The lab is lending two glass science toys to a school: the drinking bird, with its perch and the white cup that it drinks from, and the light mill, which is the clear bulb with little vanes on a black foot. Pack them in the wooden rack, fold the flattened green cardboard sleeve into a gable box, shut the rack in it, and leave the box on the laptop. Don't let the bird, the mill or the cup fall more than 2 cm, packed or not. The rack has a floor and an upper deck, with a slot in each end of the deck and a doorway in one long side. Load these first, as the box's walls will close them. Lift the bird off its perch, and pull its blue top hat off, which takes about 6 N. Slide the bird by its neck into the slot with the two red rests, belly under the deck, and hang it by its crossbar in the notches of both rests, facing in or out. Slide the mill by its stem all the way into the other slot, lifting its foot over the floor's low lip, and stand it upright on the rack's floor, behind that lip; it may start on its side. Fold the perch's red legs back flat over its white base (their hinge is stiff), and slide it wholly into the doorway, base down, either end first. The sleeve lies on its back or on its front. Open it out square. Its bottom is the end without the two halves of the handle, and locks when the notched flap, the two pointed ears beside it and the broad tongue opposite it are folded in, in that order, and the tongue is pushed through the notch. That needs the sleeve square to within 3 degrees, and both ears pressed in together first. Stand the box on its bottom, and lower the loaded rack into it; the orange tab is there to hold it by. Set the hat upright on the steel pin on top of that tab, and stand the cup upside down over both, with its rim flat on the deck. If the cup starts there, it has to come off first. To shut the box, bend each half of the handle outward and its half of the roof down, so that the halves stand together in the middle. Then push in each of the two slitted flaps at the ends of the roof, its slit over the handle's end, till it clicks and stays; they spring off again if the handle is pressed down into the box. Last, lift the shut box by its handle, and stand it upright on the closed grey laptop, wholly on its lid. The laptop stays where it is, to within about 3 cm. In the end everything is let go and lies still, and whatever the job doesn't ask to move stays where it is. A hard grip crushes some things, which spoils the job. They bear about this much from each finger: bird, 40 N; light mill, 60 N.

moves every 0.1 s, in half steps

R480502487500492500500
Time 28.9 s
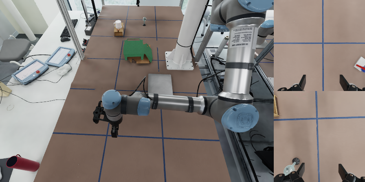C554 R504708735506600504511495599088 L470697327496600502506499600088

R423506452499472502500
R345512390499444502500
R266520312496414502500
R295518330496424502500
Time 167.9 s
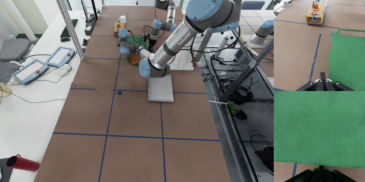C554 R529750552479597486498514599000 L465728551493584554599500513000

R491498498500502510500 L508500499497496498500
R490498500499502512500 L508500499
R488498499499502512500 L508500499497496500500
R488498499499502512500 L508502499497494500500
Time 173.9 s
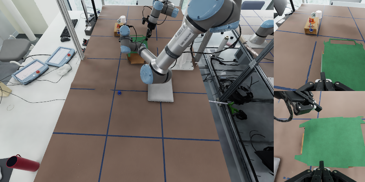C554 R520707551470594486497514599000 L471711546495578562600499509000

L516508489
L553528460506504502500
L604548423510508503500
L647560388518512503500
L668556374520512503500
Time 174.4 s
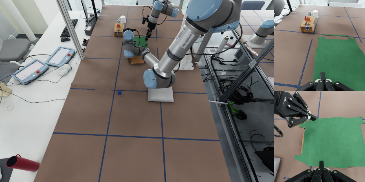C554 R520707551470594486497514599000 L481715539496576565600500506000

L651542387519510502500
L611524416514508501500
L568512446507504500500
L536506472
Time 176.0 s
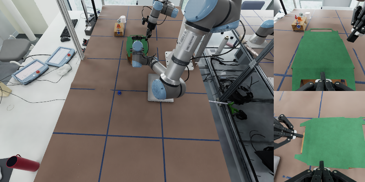C554 R520708551471595485493513599000 L498720526498571570600500502000

R483518499507464498500
R480522500507454498500
R477524500510446497500
R473526502510440497500
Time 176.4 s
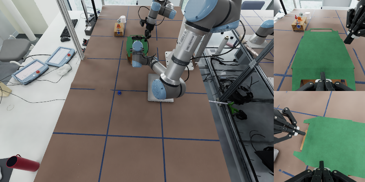C554 R518710551475595484476510597000 L498720526498571570600500502000

R470528503510434497500
R466528502508430499500
R463526502506424499500
R460524503504422501500
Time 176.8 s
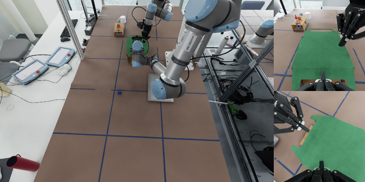C554 R514714552481596481450507586000 L498720526498571570600500502000

R458524506502418501500
R457522507500418503500
R456520509500416503500
R454518511499418504500
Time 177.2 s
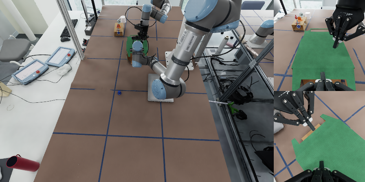C554 R509717553488596476424506564000 L497720526498571570600500502000

R455514513498418506500
R456512512495420506500
R458508513494424508500
R459506514494428508500
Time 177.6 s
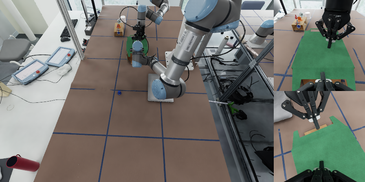C554 R504719554494596472407505536000 L498720526498571570600500503000

R462504514491434508500
R465502513491440508500
R469502511492448507500
R474500511492456507500
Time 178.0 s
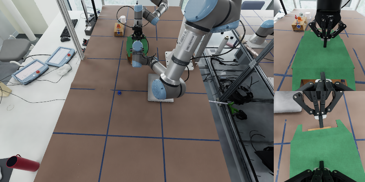C554 R500720556499595468401502511000 L498720526498571570600500502000

R478500509495464506500
R484498505496474505500
R488498503498484503500
R492496501499490502500
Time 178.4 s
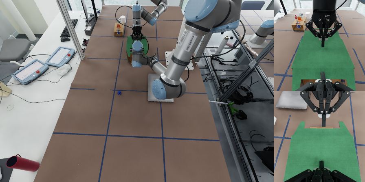C554 R498720557501594466400501498000 L498720526498571570600500502000

R496496499
R497496498
R498496499
hold
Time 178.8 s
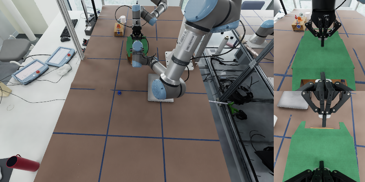C554 R498720557501594466400500496000 L498720526498571570600500502000

R500500500
R500504500
R500506500
R500508500
R500508500
R501510498
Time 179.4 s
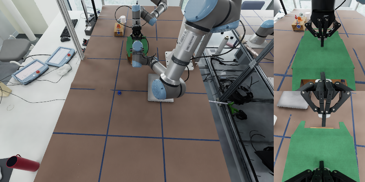C554 R497720557501594466400500496000 L498720526498571570600500502000

R501510498
R501510498
R503510500
R503510500
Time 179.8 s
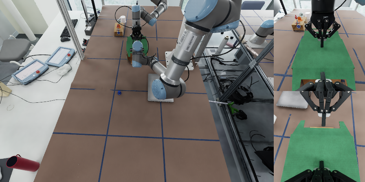C554 R497721557501594466400500496000 L498720526498571570600500502000

R503510500
R503510500
R503510500
R503512500
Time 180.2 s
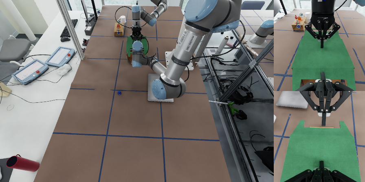C554 R497722557501594466400500496000 L498720526498571570600500502000

R502512501
R502512501
R502512501
R503512502
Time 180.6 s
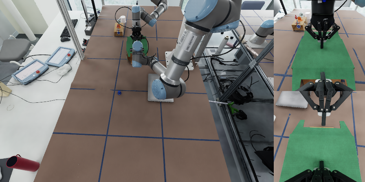C554 R497723557501594466400500496000 L498720526498571570600500502000

R500500500
hold
R500498500
R502496501
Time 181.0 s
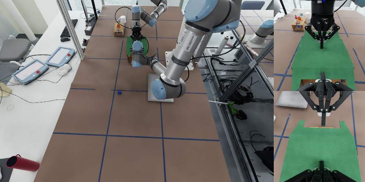C554 R497723557501594466400500496000 L498720526498571570600500502000

R500494503
R500494503
R500496500
hold
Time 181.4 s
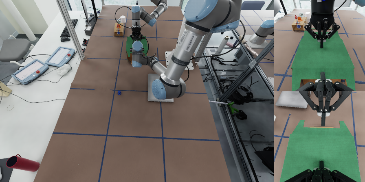C554 R497722557501594466400500497000 L498720526498571570600500502000

hold
hold
hold
hold
hold
hold
hold
R500502500
R500504500
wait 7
R502502501
hold
hold
hold
hold
hold
R500502500
hold
hold
hold
hold
hold
L503510502
L504522505
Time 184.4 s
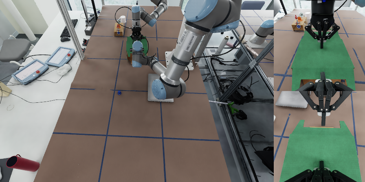C554 R497723557501594466400500497000 L497720526498571570600500503000

L504524505
L505532506
L507536508501498498500
L506530505
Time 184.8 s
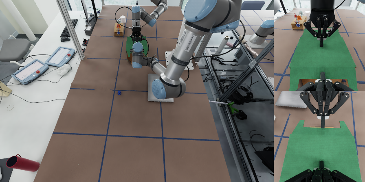C554 R497723557501594466400500497000 L498723527498571570600500503000

L505534506
L504536508
L502532507
L502532514
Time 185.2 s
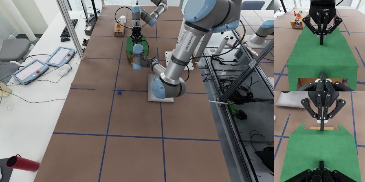C554 R497723557501594466400500497000 L498727528498571571600499503000

L501530518
L501526526
L501520531
L508516516
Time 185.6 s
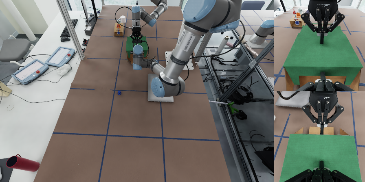C554 R497723557501594466400500497000 L498730530498571570600499504000

L516510499
L522508484
L527506471
L529502465
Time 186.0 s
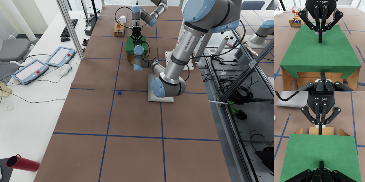C554 R497723557501594466400500497000 L500732529498571570600499504000

L530502460
L530502460
L523502470
L530504477
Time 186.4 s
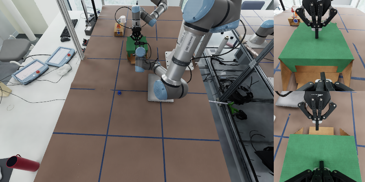C554 R497723557501594466400500497000 L503732525498571570600499504000

L535504484
L541506489
L546508489
L547508491
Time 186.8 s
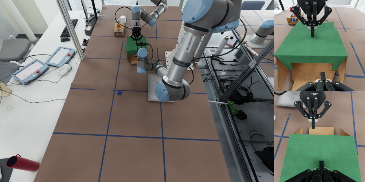C554 R497723557501594466400500497000 L508733523498571571600499504000

L549510492
L547510491
L548510493
L548510493
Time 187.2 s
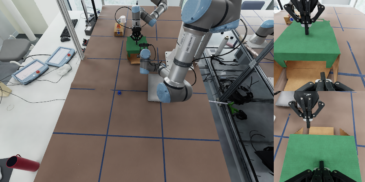C554 R497723557501594466400500497000 L512734522498571571600499504000

L549510495
L549510495
L551510496
L551510496
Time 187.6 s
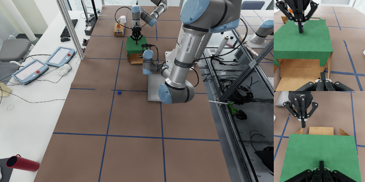C554 R497723557501594466400500497000 L518735521498571571600499504000

L551510496
L541508496
L537512498
L536518499
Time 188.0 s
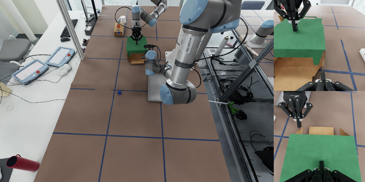C554 R497723557501594466400500497000 L524736521498571570600499504000

L536524502
L538526503
L536526502
L518530503
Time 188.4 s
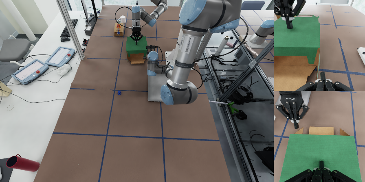C554 R497723557501594466400500497000 L528739521498571571600499504000

L499530504
L484532508
L481526508
L471518508
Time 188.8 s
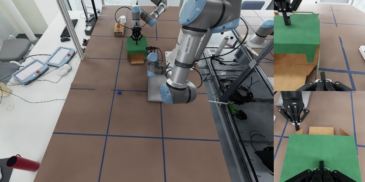C554 R497723557501594466400500497000 L527743522498571570600499504000

L462510507
L458504506
L454502505
L453500509
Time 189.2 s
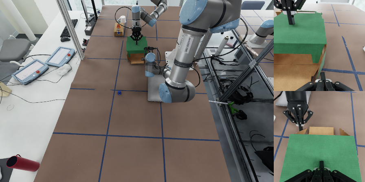C554 R497723557501594466400500497000 L523744523498571570600499503000

L454500515
L455500519
L464500518
L466500522
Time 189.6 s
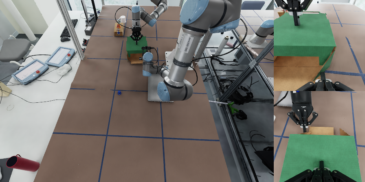C554 R497723557501594466400500497000 L518744525498571570600499503000

L466500525
L465498529
L471498525
L469496511
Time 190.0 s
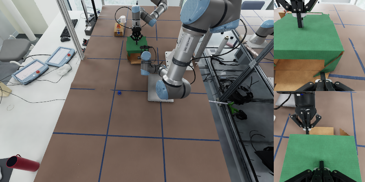C554 R497723557501594466400500497000 L514744528498571571600499503000

L468494496
L466492482
L465490473
L464490468
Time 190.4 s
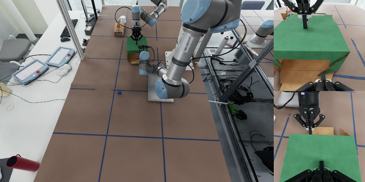C554 R497723557501594466400500497000 L511743527498571571600499503000

L464490465
L465492466
L463492472
L459494479
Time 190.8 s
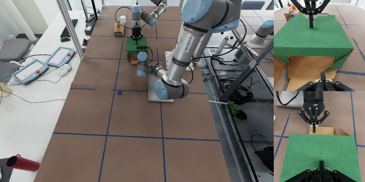C554 R497723557501594466400500497000 L507742523498571571600499503000

L455494483
L452494487
L450494490
L450494490
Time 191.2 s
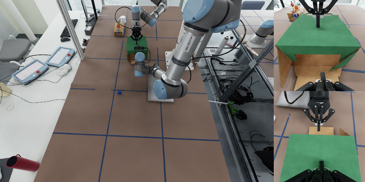C554 R497723557501594466400500497000 L501741521498571570600499503000

L450494490
L459494491
L459494491
L459494491
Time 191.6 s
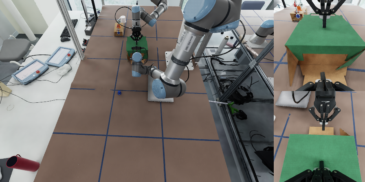C554 R497723557501594466400500497000 L496741520498571570600499503000

L456494492
L452494491
L452494491
L449494491
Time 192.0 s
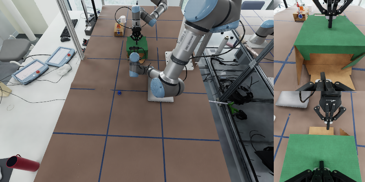C554 R497723557501594466400500497000 L491740519498571570600499503000

L449494491
L459494491
L458494493
L458496493
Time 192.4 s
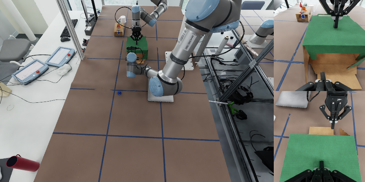C554 R497723557501594466400500497000 L486740518498571570600499503000

L455496493
L452496494
L449496494
L449496494
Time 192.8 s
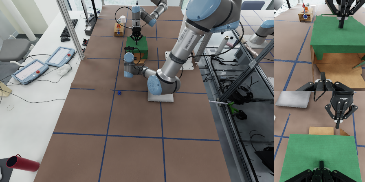C554 R497723557501594466400500497000 L480739518498571570600499503000

L449496494
L459496494
L460500497
L459504501
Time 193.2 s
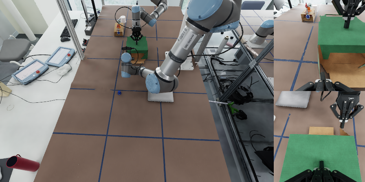C554 R497723557501594466400500497000 L475739517498571570600499503000

L456508505
L455510506
L455510506
L474514511
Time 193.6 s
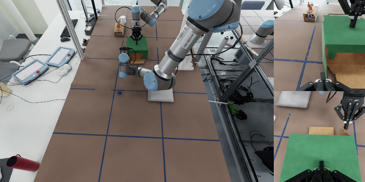C554 R497723557501594466400500497000 L470740518498571570600499503000

L492518514
L509522517
L517522518
L529518517
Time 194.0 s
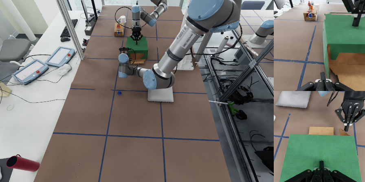C554 R497723557501594466400500497000 L470743520498571570600499504000

L536512515
L543506513
L546504509
L546502512
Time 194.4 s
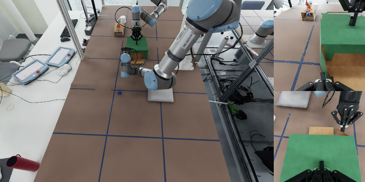C554 R497723557501594466400500497000 L473744521498571571600499504000

L545500517
L546500522
L537500521
L535500524
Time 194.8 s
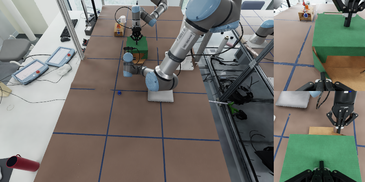C554 R497723557501594466400500497000 L479744523498571571600499504000

L534500528
L533502533
L528502529
L530502513
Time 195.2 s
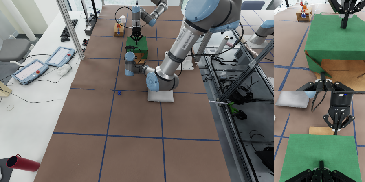C554 R497723557501594466400500497000 L483744527498571570600499504000

L531500499
L535498487
L537500478
L537500475
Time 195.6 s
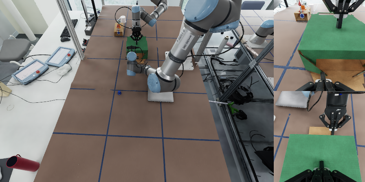C554 R497723557501594466400500497000 L486744526498571571600499504000

L530500477
L529502482500500500536
L527504488500500500536
L527506491500500500536
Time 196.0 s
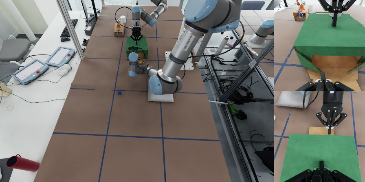C554 R497723557501594466400500497000 L490744524498571571600499504005

L528508493500500500536
L526508495500500500526
L525506497500502500509
L521506496
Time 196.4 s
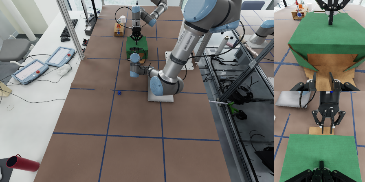C554 R497723557501594466400500497000 L492745523498571571600499504036

L520506497500502500540
L518506499500500500540
L517506501500500500540
L514506501500500500540
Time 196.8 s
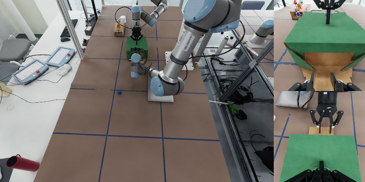C554 R497723557501594466400500497000 L494745523498571571600499503054

L514504501500500500540
L513504500500500500525
L512504501500500500512
L512504501500500500512
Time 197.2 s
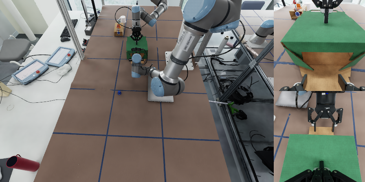C554 R497723557501594466400500497000 L496746523498571571600499503084

L512504501500500500506
L510504500
L510504500
L510504500
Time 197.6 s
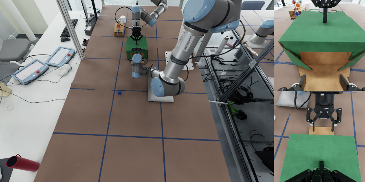C554 R497723557501594466400500497000 L497746523498571571600499503087

L509504502
L509504502
L509504502
L510502500
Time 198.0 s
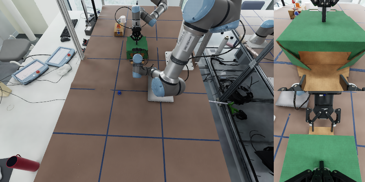C554 R497723557501594466400500497000 L498747523498571571600499503087

L509502502
L507500500
L504500501
hold
